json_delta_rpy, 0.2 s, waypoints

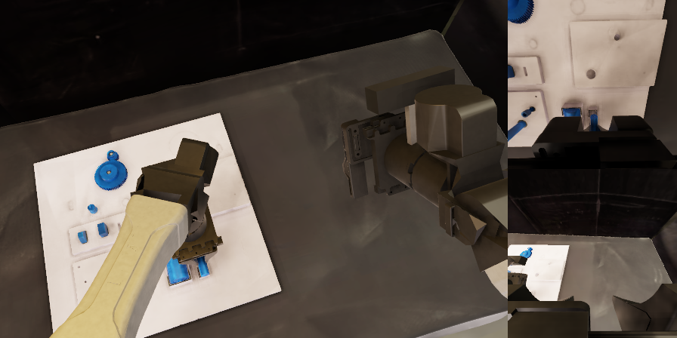R 339 -252 223, 75 0 -66, -1 -100 0, 74. L 335 24 44, 10 0 -99, -3 -100 -1, 11. Camera 139 -5 766, 41 -14 -90, -33 -94 0

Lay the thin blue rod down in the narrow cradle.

{"right": {"position": {"x": -0.1, "y": 0.2, "z": -0.3}, "rotation": {"roll": 0.1, "pitch": 0.1, "yaw": 0.0}}, "left": {"position": {"x": 7.8, "y": 1.1, "z": -8.6}, "rotation": {"roll": 0.2, "pitch": -0.2, "yaw": 0.3}, "grip": 0.00}}
